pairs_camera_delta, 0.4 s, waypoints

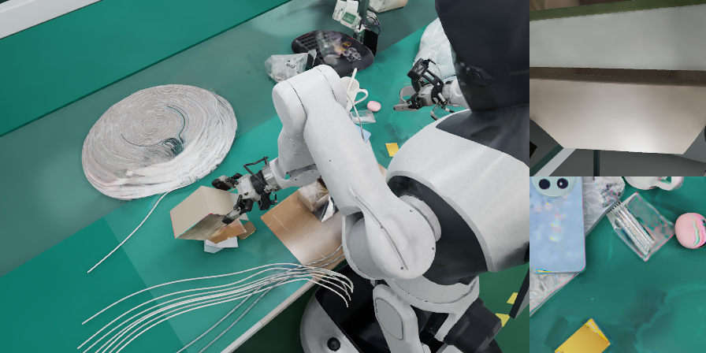R 452 -264 1262, -65 -11 75, 59 -70 40, 120. L -122 75 1042, -87 44 21, 29 81 -51, 98. Camera 1106, 0 -56 -83

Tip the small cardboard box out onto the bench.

L: position x=-8 y=-44 z=+11 rotation rx=+18.1 ry=+4.6 rz=-24.4 grip=-10
